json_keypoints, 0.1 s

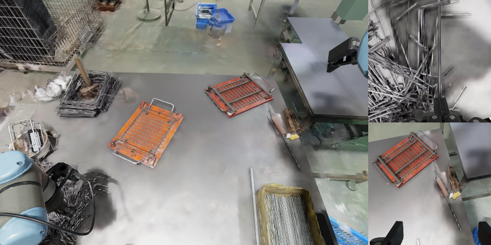R 544 -421 485, 47 -9 -88, -19 -98 0, 88. L 262 341 97, -9 3 -100, -31 -95 0, 3. Camera 159 -50 768, 60 4 -80, 6 -100 0
{"right": {"points": [487.2, -410.7, 590.9, 553.5, -368.2, 485.6, 533.6, -473.9, 485.3]}, "left": {"points": [273.2, 337.5, 216.6, 259.0, 330.0, 97.2, 266.0, 351.8, 97.2]}}

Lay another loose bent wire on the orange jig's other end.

{"right": {"points": [487.0, -410.6, 590.8, 553.5, -368.2, 485.5, 533.3, -473.9, 485.2]}, "left": {"points": [293.2, 326.0, 226.3, 280.1, 319.2, 106.8, 285.0, 338.8, 106.9]}}
